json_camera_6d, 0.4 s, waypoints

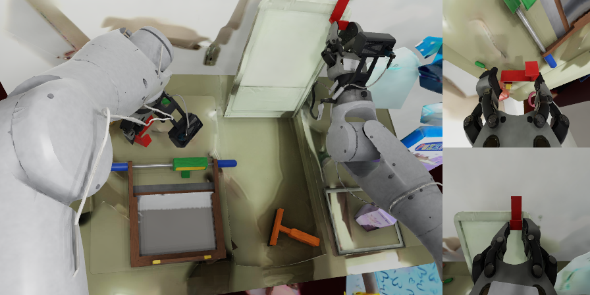R 247 -250 788, -8 -98 19, 96 -2 29, 25. L -173 -46 835, -16 37 91, -56 73 -40, 72. Camera 866, 24 -36 -90
{"right": {"position": [0.247, -0.250, 0.788], "rotation": [0.279, -0.205, -0.938, 0.957, -0.018, 0.289], "gripper": 0.025}, "left": {"position": [-0.173, -0.046, 0.835], "rotation": [0.813, 0.576, -0.089, -0.559, 0.728, -0.396], "gripper": 0.072}}

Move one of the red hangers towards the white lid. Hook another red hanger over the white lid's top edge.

{"right": {"position": [0.246, -0.254, 0.787], "rotation": [0.283, -0.195, -0.939, 0.956, -0.015, 0.292], "gripper": 0.000}, "left": {"position": [-0.166, -0.050, 0.834], "rotation": [0.942, 0.333, -0.047, -0.326, 0.871, -0.368], "gripper": 0.031}}
